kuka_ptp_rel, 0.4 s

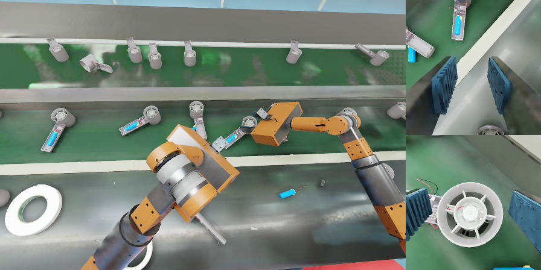R joints 139 -84 -113 -56 42 61 -37, 671 -113 40, 52 46 -72, 73 -68 10, 72. L joints -113 -102 136 -110 -9 101 -4, 492 42 137, 35 -39 -85, -75 -66 -1, 30. Camera 289 122 621, 49 -8 -87, -5 -100 6

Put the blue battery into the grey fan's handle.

R: PTP_REL {A1 -0.02, A2 0.35, A3 0.11, A4 -1.26, A5 -0.14, A6 1.18, A7 0.85}
R: GRIP(77.6)
L: GRIP(30.4)
